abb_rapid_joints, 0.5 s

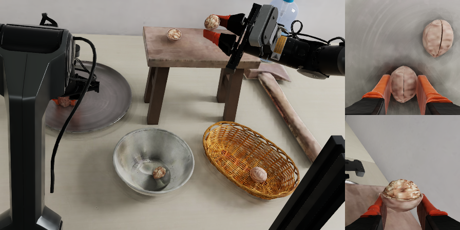R joints 6 108 -63 -61 -54 19, 421 -23 262, 49 87 -2, 78 -43 45, 34. L joints -2 120 -73 0 31 0, 444 295 15, 31 1 -95, -2 -100 -2, 29. Camera -263 201 704, 68 -18 -71, -11 -98 14
T_ROB_R: MoveAbsJ [5.8,108.3,-63.3,-60.6,-54.4,18.5], vmax, fine, tool0;
T_ROB_R: g_MoveTo 34.0;
T_ROB_L: MoveAbsJ [-2.2,119.6,-73.0,-0.4,31.1,-0.2], vmax, fine, tool0;
T_ROB_L: g_MoveTo 28.6;

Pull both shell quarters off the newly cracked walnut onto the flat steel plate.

T_ROB_R: g_MoveTo 26.8;
T_ROB_L: MoveAbsJ [-2.5,119.7,-72.5,-0.2,30.8,0.0], vmax, fine, tool0;
T_ROB_L: g_MoveTo 41.5;
